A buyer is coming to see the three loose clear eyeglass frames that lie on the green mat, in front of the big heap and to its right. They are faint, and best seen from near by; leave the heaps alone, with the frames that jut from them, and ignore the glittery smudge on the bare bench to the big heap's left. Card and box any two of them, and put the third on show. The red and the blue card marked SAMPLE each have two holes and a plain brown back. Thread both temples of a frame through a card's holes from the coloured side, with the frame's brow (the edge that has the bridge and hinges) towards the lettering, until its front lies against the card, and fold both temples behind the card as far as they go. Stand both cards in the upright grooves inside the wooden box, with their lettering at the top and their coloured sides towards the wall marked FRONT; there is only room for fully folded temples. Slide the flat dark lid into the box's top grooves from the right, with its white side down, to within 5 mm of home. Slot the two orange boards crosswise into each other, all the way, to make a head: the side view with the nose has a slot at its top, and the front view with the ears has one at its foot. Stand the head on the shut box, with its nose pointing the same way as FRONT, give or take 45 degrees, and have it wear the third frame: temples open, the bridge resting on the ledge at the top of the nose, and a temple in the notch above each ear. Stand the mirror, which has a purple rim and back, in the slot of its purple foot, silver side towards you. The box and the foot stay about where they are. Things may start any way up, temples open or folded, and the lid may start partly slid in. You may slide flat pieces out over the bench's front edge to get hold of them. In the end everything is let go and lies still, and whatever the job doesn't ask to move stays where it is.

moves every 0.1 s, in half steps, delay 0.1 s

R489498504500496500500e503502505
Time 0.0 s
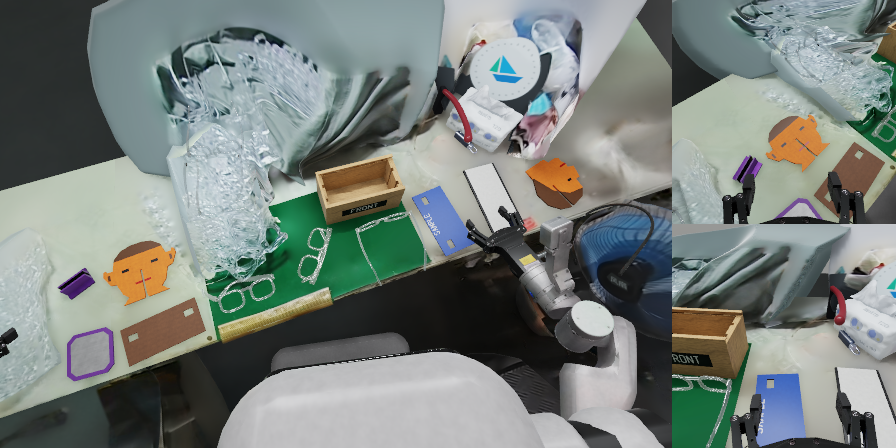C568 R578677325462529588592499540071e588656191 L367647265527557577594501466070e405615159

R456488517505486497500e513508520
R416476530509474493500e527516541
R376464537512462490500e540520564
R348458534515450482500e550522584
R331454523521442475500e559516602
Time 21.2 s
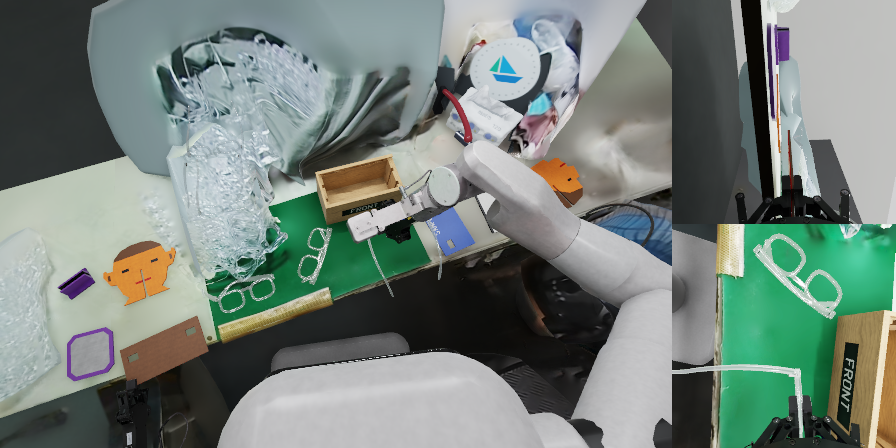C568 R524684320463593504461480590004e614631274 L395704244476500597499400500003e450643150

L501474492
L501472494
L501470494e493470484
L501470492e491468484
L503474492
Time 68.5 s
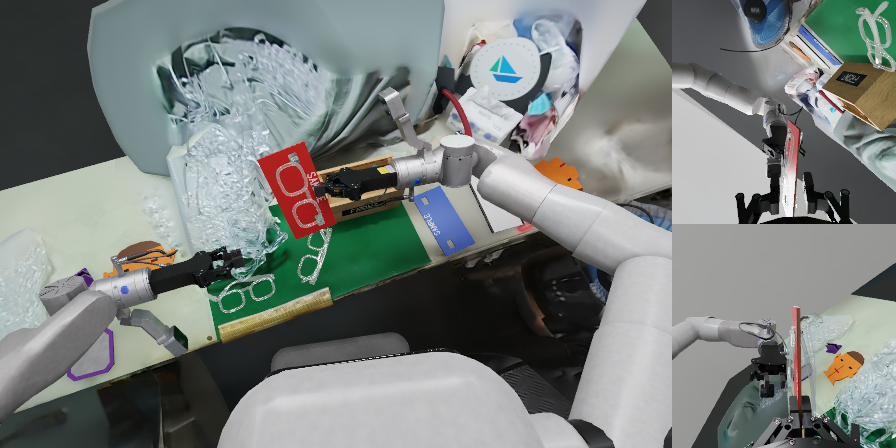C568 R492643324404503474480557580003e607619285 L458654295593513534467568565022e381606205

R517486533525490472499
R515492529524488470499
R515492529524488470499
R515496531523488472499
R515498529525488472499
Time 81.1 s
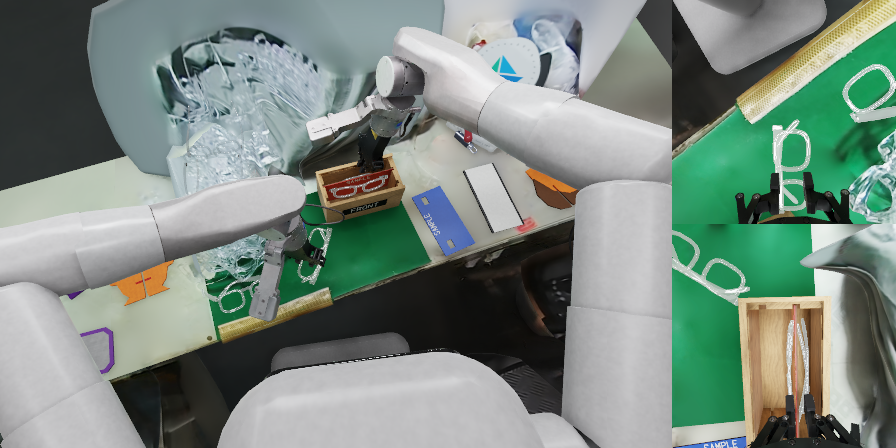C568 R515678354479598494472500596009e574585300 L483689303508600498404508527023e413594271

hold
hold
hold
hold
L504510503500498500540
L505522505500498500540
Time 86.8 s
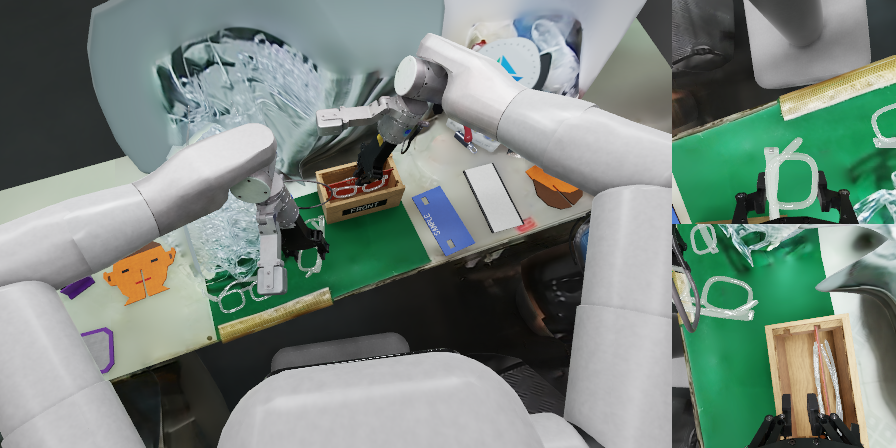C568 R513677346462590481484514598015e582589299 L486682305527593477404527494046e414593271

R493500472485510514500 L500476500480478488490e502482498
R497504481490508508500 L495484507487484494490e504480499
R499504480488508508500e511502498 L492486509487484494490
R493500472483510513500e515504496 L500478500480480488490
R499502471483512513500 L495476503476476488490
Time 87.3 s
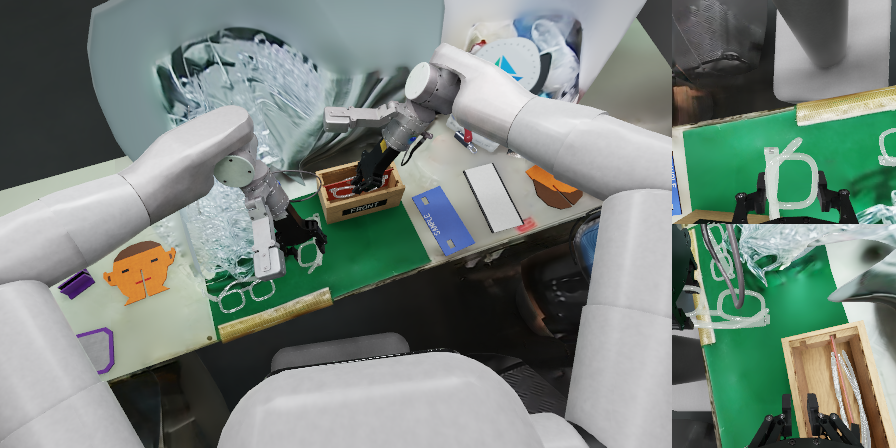C568 R510676340451583474490524596015e587591298 L487676304541585468410533473046e413591270

R497504469483512513500 L495476503476474488490e500490498
R496504467481512515500 L495478505476474488490e500488498
R495504469481512515500 L493478507476476488490
R497504469481512515500 L495480505476476488490
R496502467481512515500 L495482503476474488490
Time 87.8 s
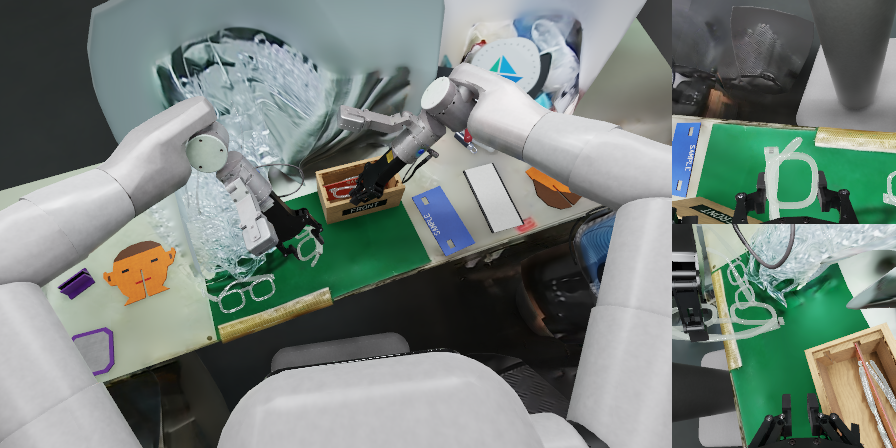C568 R509675333437571468496538592015e593595296 L487668305559570461423535447046e412591269

R496504467481514515500 L496484501476474488490
R496504467481514515500 L496484501474474487490e489504492
R498504467481512513500 L496486501474476487490e489506492
R496502467481512513500 L493488503476476488490
R495502469481512515500 L495486503474474485490
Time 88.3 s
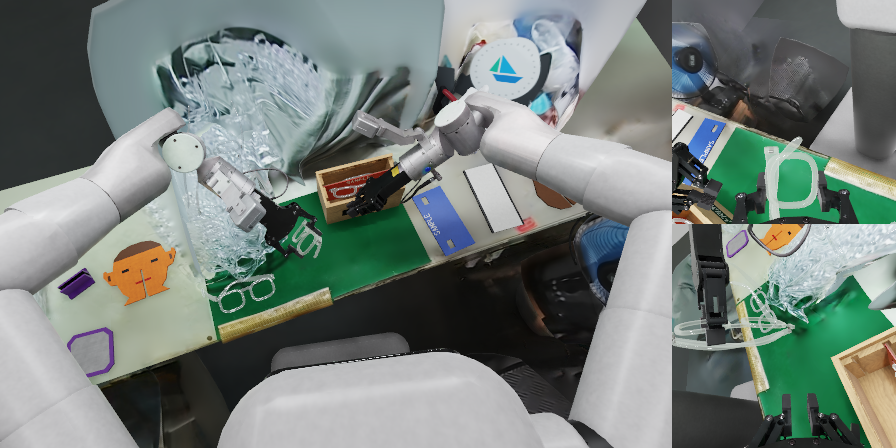C568 R507675326425557466501552586015e600600293 L487663305576553462442529424046e408593267

R496504467481512515500 L496486499474474487490
R496504467481512515500 L498488498474476487490
R496502467481512515500 L498488500474476485490
R496504467481512515500 L496490499474476485490
R496504467481512515500 L498490498474476487490
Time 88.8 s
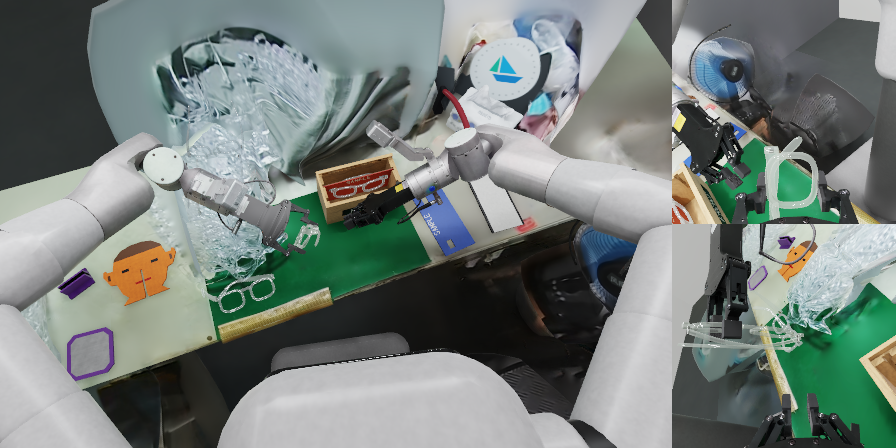C568 R505674319414540468501565576015e606605290 L487658305589534470464516408046e402597262

R496504467481512515500 L500492498474474487490
R496502467481512515500 L498492498474474485490
R496502465481512515500 L496494497474476485490
R496504467481512513500 L498494500474476487490
R498504477488508508500 L500498498483486493490e482522477
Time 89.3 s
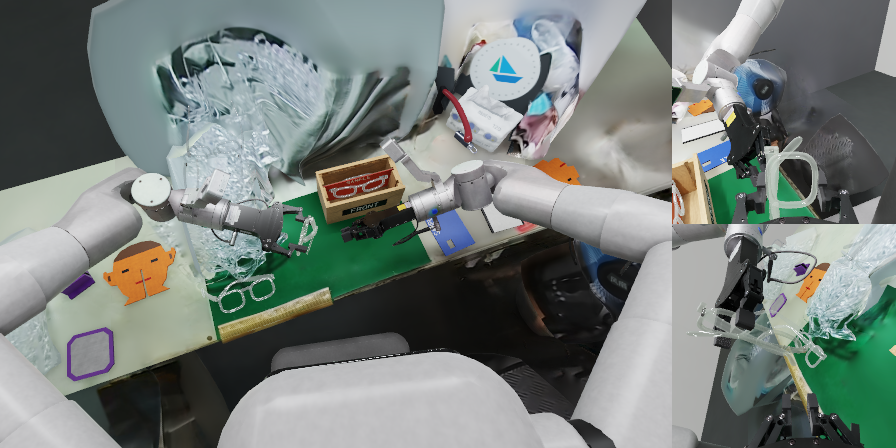C568 R504673312407523473500576565015e610610286 L487655306598517486486497401046e397601256

R498504479490506508500 L498500498485488493490e482522477
R496500479488508510500 L500494502484482489490
R496504475486508508500 L500498500483484491490
R498502479488506508500 L500498498485486491490
R497500481490506508500 L500498500485486491490
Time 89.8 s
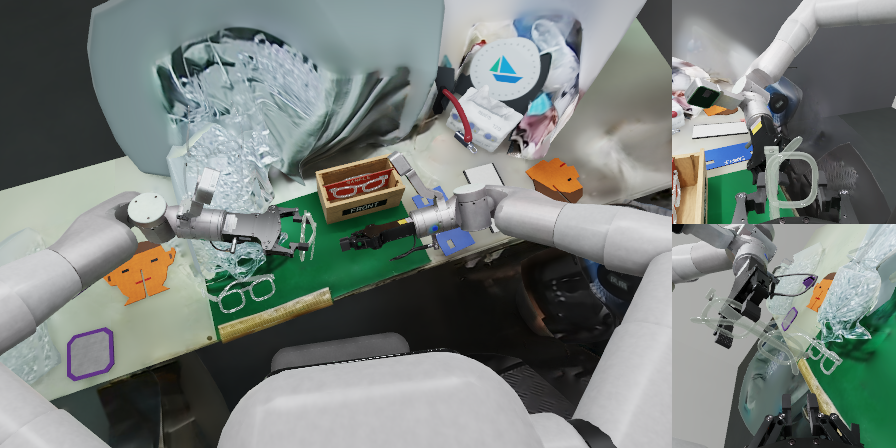C568 R503673307404513477497581558015e613613283 L487653306600508496498485401046e393604250

R497502481490506508500 L498500498485486493490
R497502481491506507500 L498502498487490494490
R497502483491504507500 L498500498489490494490
R496502485491504507500 L500502498489490496490
R498502486493504505500 L500500498489492496490
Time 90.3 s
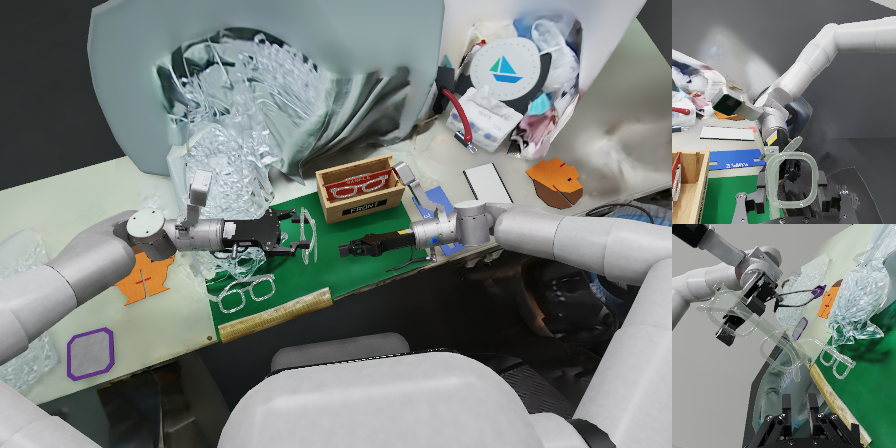C568 R502673304402506482495585552015e614616281 L487652306600502506506475403046e390605246

R496500485493504505500 L500500500491492494490
R498500487493504505500 L498502500491490494490e491512482
R498502487493504505500 L498502498490492496490
R498502487493504505500 L500500500490492496490
R498502487493504505500 L500498502491492494490
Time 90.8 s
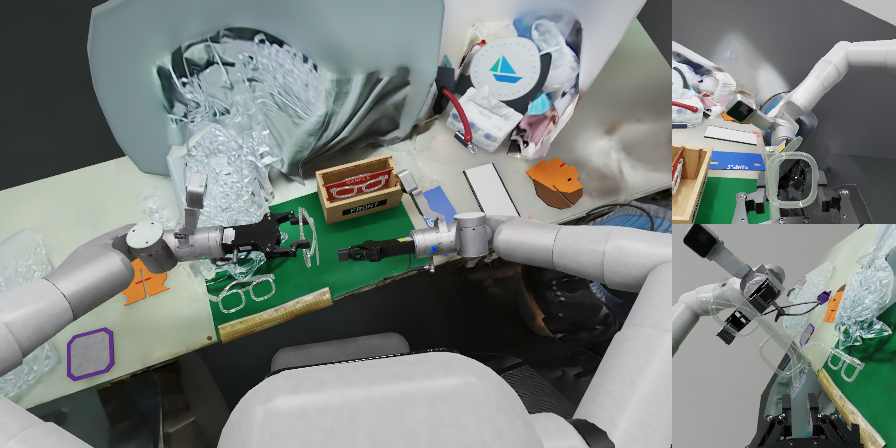C568 R502673302401500485493587548015e615618280 L487651306599499513512467406046e389606243

R498500486493504505500 L500500498491492494490
R498500486493504505500 L500502498490492496490
R496500487493502505500 L500502498490492496490
R496500487493502505500 L500502500490492496490
R498500489 L500502498494496497490
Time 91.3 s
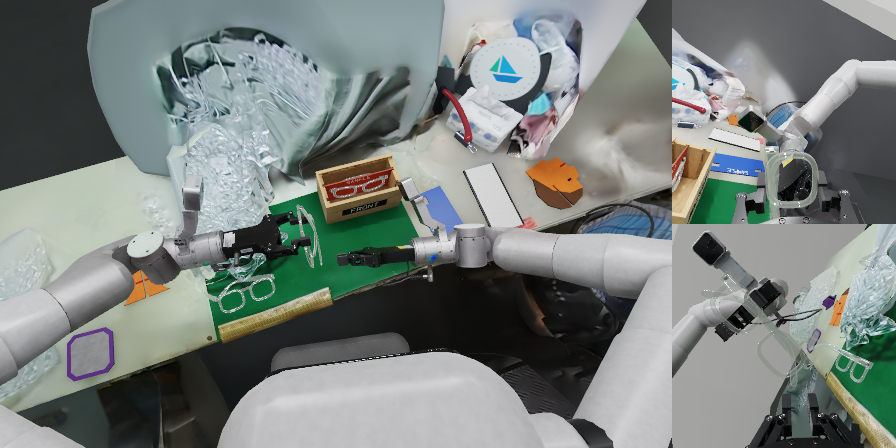C568 R501673300401496489491589544015e615619279 L487650307598495520517460410046e387607241

R497502491 L500504498
R499502496 L498504500
hold
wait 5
R484496501
R471492505502500502500
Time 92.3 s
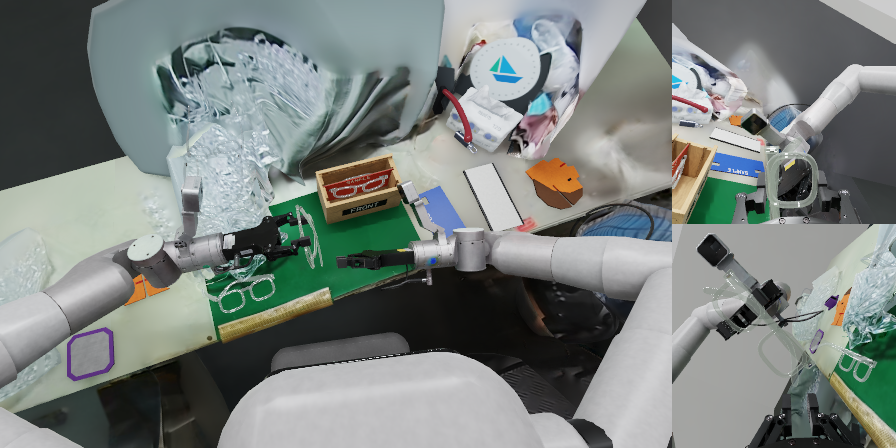C568 R500673299401495489491590543015e615620279 L487651306598495521517459410046e387607240

R467488504504498503500
R473492505
R479494504
R483496503
R486496502
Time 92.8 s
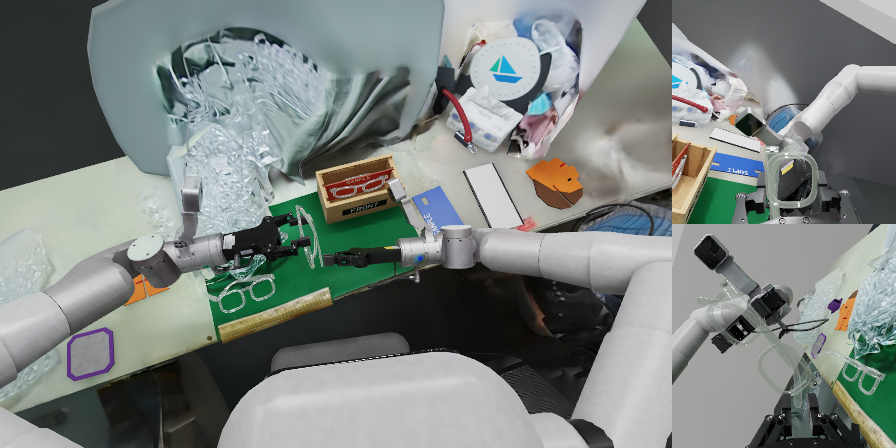C568 R494671300401494488490589544015e612621281 L487651306598495521517459410046e387607240

R484496501
R484496499
R486496500
R492498501502500500495
R496498501502500500495
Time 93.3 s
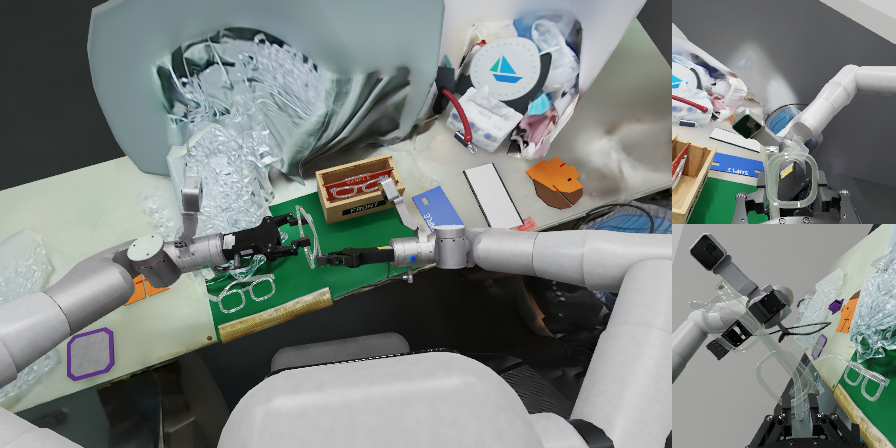C568 R491671299401494488489589544014e610622282 L487651306598495521517459410046e387607240

R500500500502500500495
R500500500500500500495
R500500502500500500495
R500500502500500500495
R500500500500500500495
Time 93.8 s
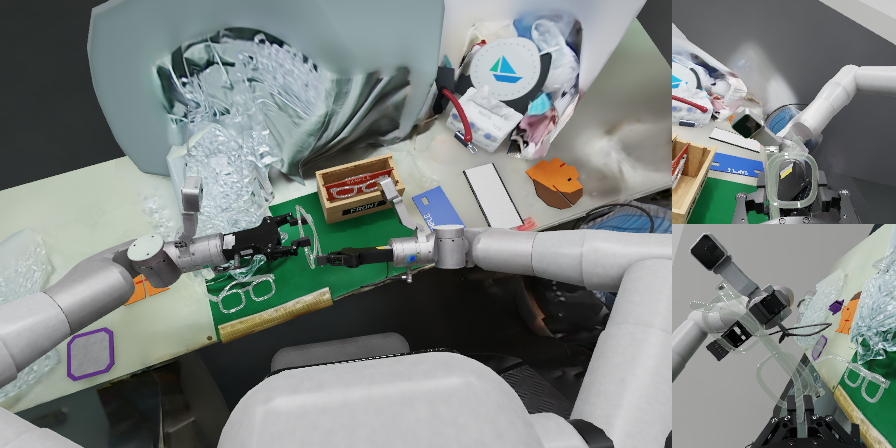C568 R491671299401494488489589545007e610622282 L487651306598495521517459410046e387607240

R500500500500500500495
R500500500500500500495
R500500500500500500507
hold
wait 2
R511496504501496492500 L500500500496502510490
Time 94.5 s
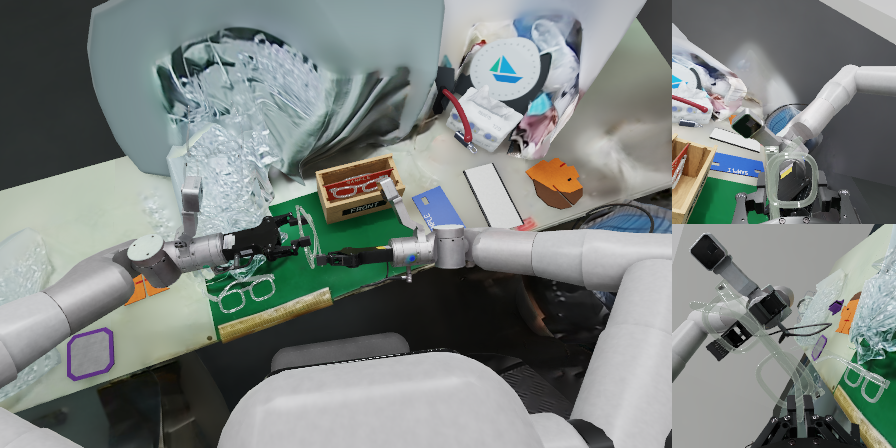C568 R491671299401494488489589545007e611621282 L487651306598495521517459410046e387606240

R523494508505492483500 L498498500495506517490
R526488513507494481500 L496492501499508518490
R526486515507494483500 L495492503499508518490
R528486513505492481500 L496494501499510520490
R526486515505492481500 L496494501499508518490
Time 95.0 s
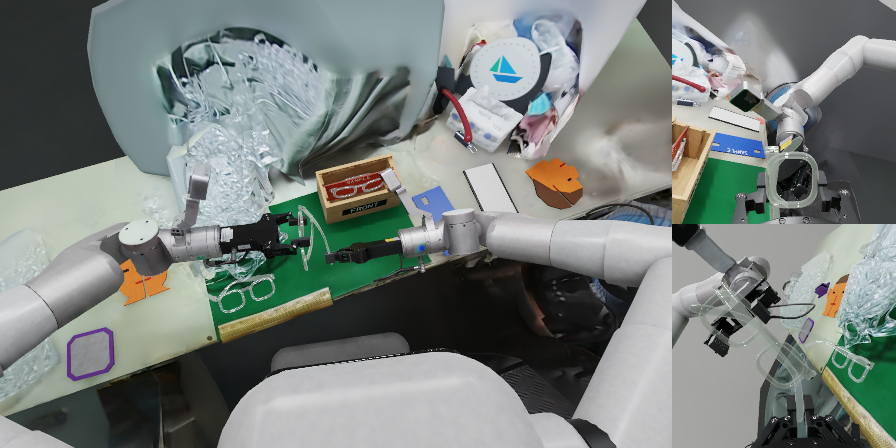C568 R497670301403511481501588547007e614614281 L486651306598512514518458411046e387601240

R524484514507492483500 L497494504499508518490
R526484513507492481500 L498494502497510520490
R524484514505492483500 L497494504497510520490
R520482514505494485500 L497494504499508518490
R518484513505494485500 L498496502499508516490e503490505
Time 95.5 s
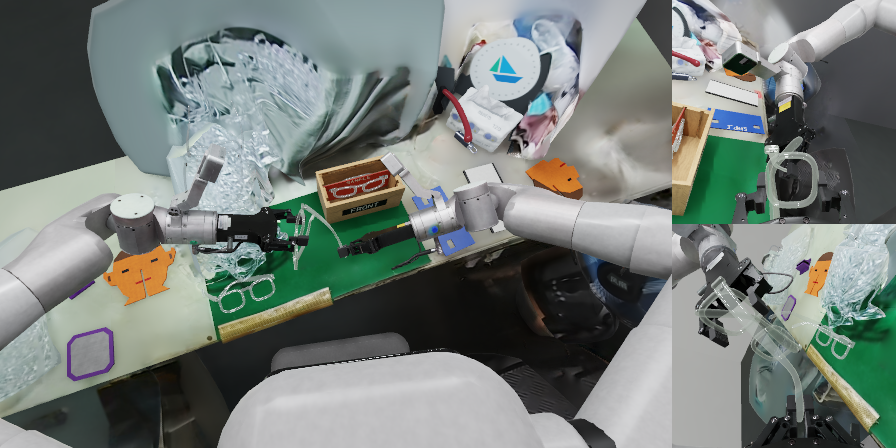C568 R503668303407528474512586550007e617606281 L486650306596528506518458411046e388596241

R518484511506494487500 L498496502500508514490
R514484511506494489500 L500494502498506512490
R512486510504496489500 L500496502498506512490
R510486510504496490500 L500496502500506512490
R511486508504496490500 L500496500500506510490
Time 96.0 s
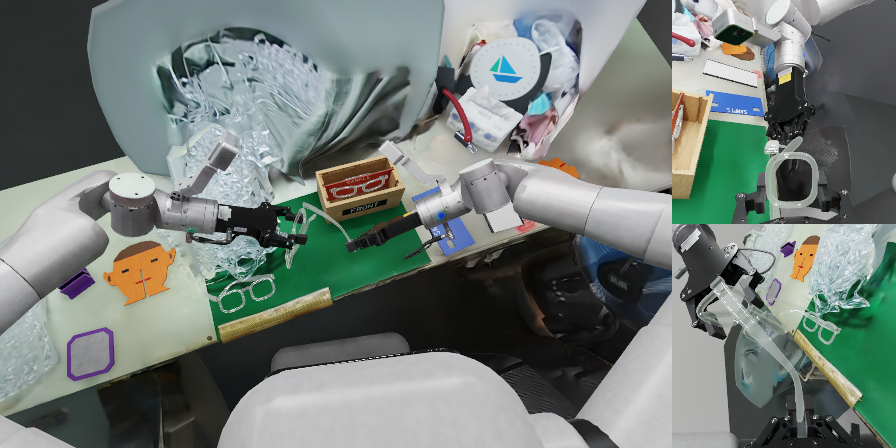C568 R507666305413539471519582553007e617601280 L485650307592539500518458411046e389593243

R509488508503496492500 L498496500498504510490
R507488507503496492500 L498498500498504510490
R507488507503496494500 L500498500499504508490
R505490507503498496500 L500498500499504506490
R503492505503498494500 L500498500499504506490
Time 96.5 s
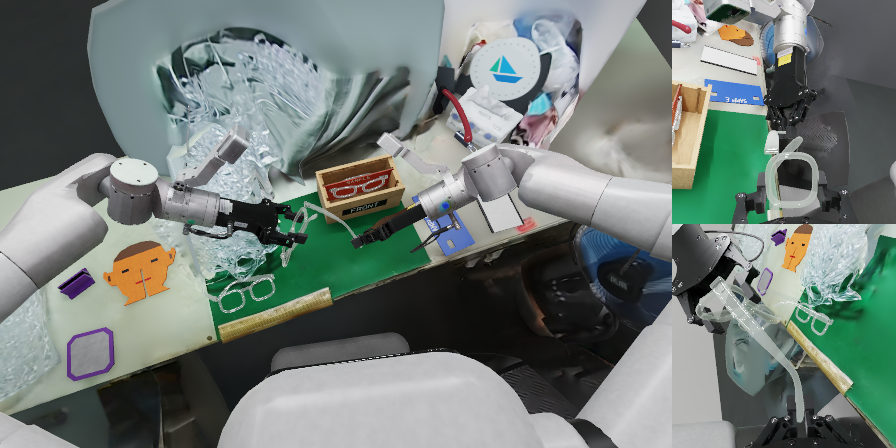C568 R509664306416545469523580555007e617598281 L485649307589545497518458411046e391591245

R503492505503496494500 L500500500499504506490
R503488505501496494500 L500498500499504506490
R505490507501496494500 L500498500499504508490
R505488507503498494500 L500498500501504508490
R503490507503498494500 L500498498501504508490
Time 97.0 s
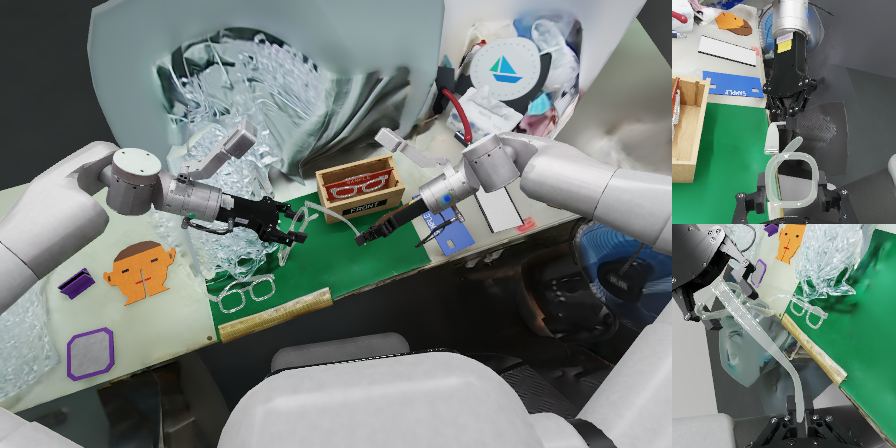C568 R511663307420551467526578557007e617596281 L485649307586551494518459411046e392589246

R503488505503496494500 L500498498499504508490
R505488505503496494500 L500500500499504508490
R501490504 L500500500499504504490
R498494502
R498496502
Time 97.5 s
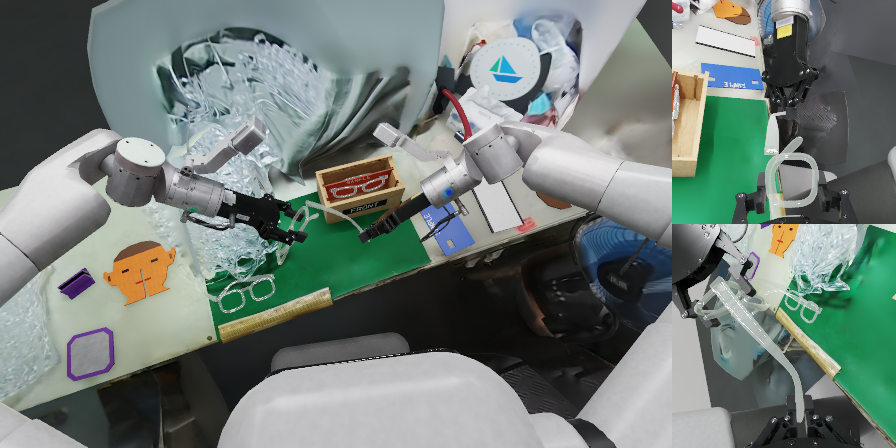C568 R512662308423554466528576559007e616595281 L485649307583554491518459411046e393587248

R498496502
R498496502
R498496500
R498496500
R498496500
hold
R498498500500500500514
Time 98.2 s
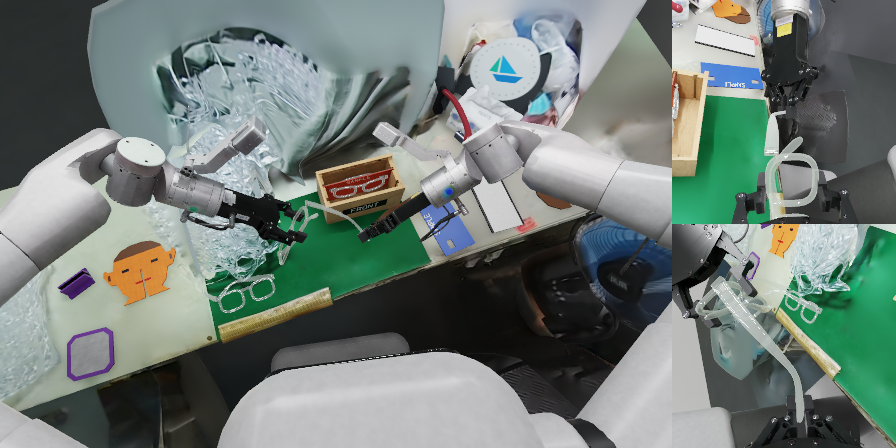C568 R512662308423555466528576559007e616594281 L485649307583554491518459411046e393587248

R498498500500500500510
R500502500500500498506
R502504498
R502504498
hold
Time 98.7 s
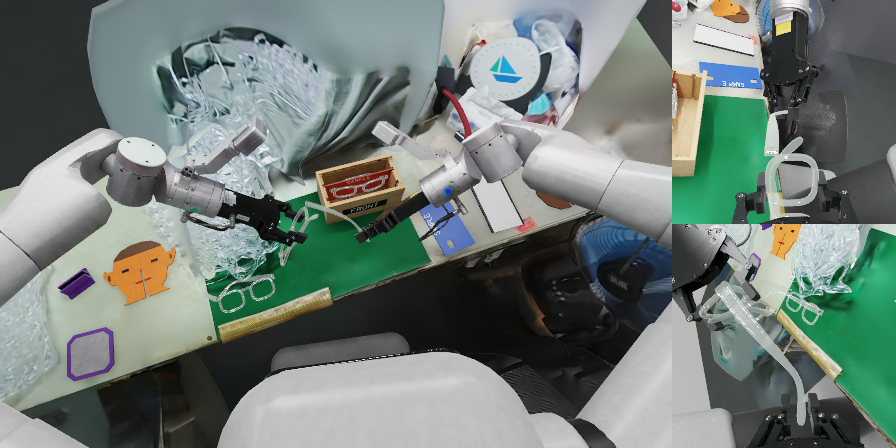C568 R511661308423554466528576559017e616594281 L485649307583555491517459411046e393587248

R519492507
R534480516
R542470526
R543470524
R526482517
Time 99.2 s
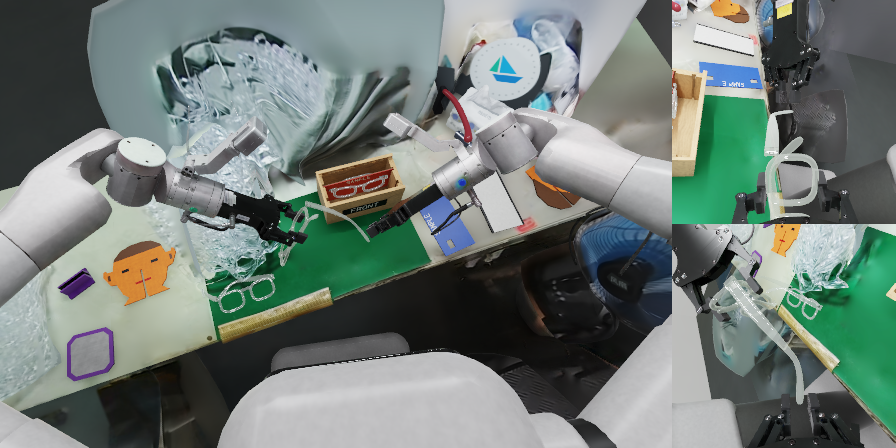C568 R518656310424555465528576559017e618593279 L485649307583555491517459411046e393587248

R510494510
hold
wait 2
L491492503492494490490
L483486507483486479490
L474486510482482475490
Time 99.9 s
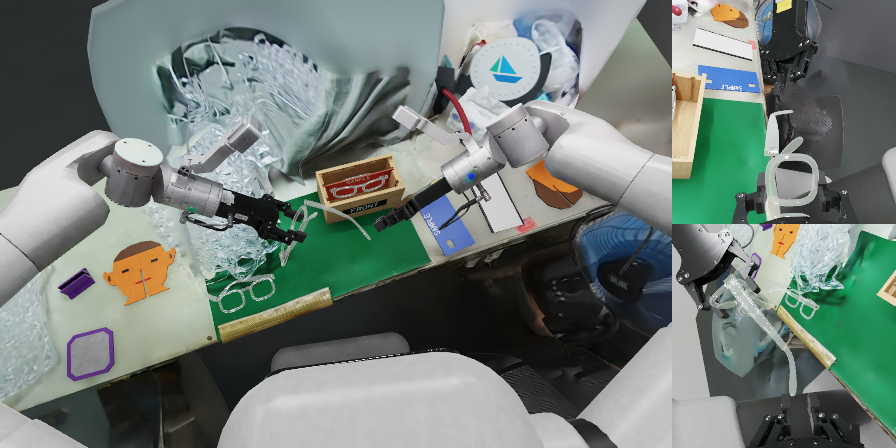C568 R520656311423555466528576559017e619592278 L484647308588548492518452414046e392589247

L474488508482484475490
L474488508482484475490
L474490510480484474490
L474490508480484474490
L474490508482484475490
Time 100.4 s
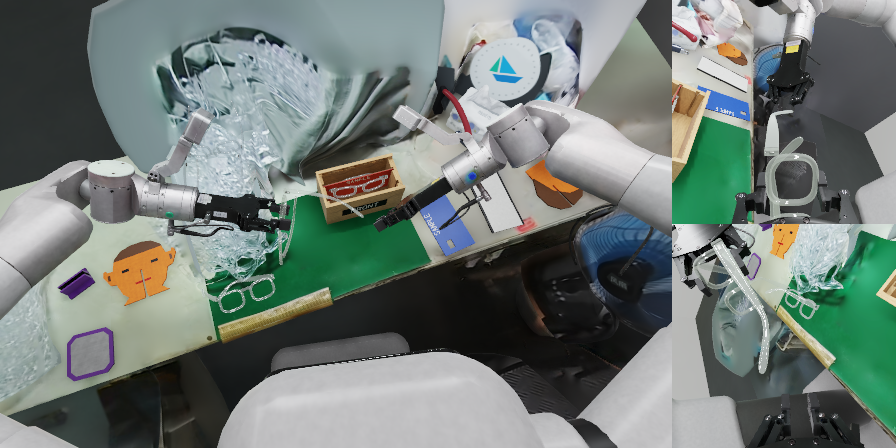C568 R520656311423555466528576559017e619592278 L478642310597525499516435426046e389595242

Re495488503 L474488508482484475490
Re495486503 L476488508480486474490
L477490506480486474490
R496498499 L475492506480484476490
R486498498499502506500 L483496503488490486490
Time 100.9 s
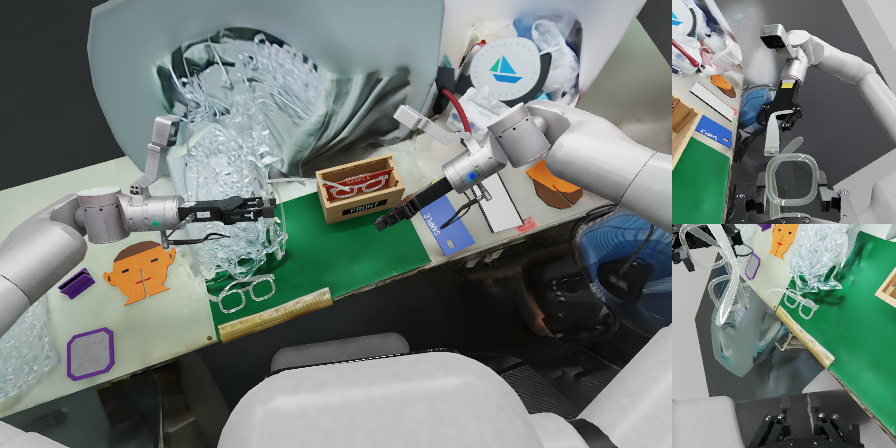C568 R520656312423555467528576559017e619591278 L472638313599502512509421439046e387599239

R474496496498504512500 L496502497
R470498495500504514500 Le497512495
R470498495500504512500 Le497514495
R472498495498504512500
R470496495500504514500
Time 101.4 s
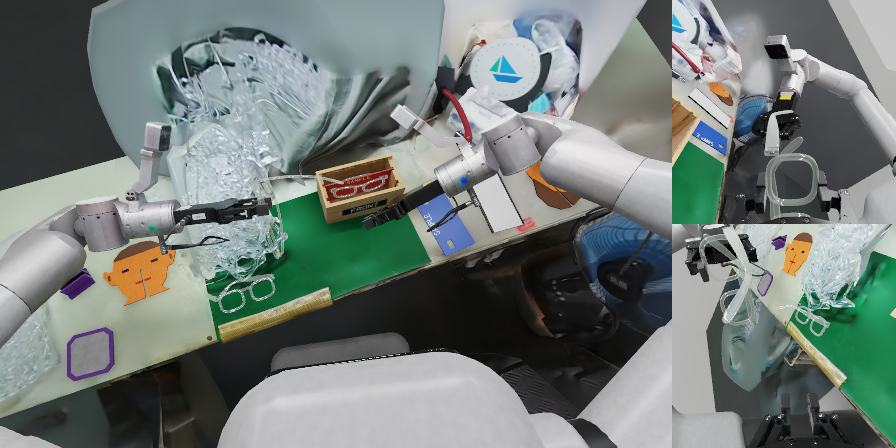C568 R513654312416546470522579558017e618593279 L471639312599500513508420441046e386602237

R470498495500504514500
R471498493498504512500
R470498495498504512500
R470496495500504512500
R473498493500504512500
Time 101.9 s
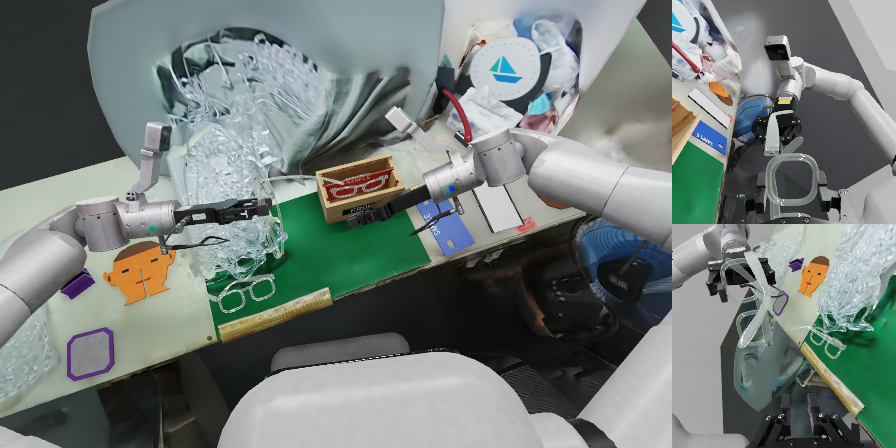C568 R505652311410536474515581557017e617596280 L471638312599500512508420441046e386602237

R471496493500504514500
R470498495498504514500
R470498495498504512500
R470498495500504512500 Le497512495
R471496493500504512500 Le497512493
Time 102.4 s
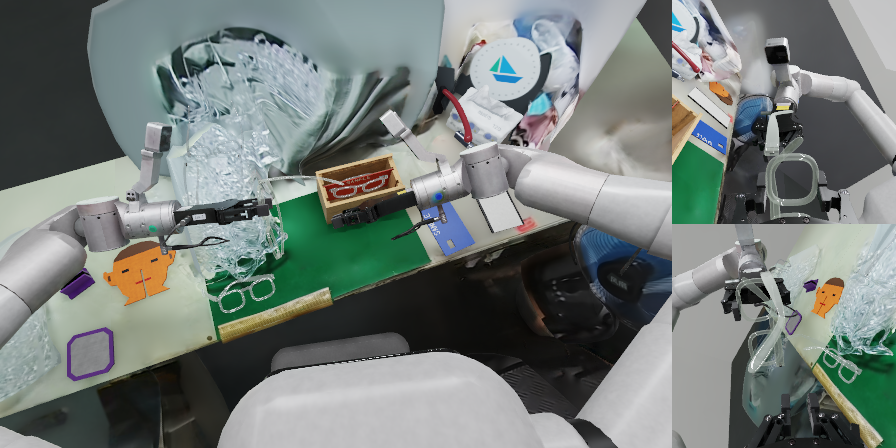C568 R498650311406524478508582557017e616599282 L471638312599501512508420441046e386602237

R473498493498504512500
R475498494498504512500
R477500494498504510500
R479500494498504510500
R480500497499502508500
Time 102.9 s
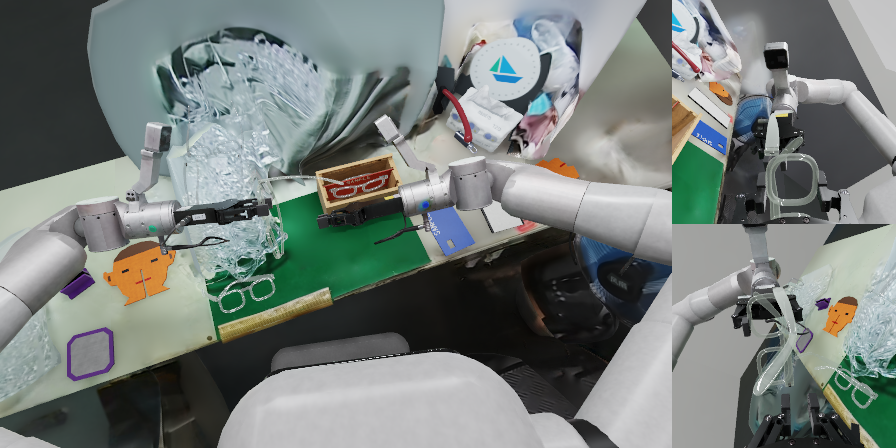C568 R492649311403515482502582557017e614602283 L471638312599500512508420441046e386603236

R485500495499502506500
R486498498501502506500
R487500496499502506500
R487500496499502506500
R488500498
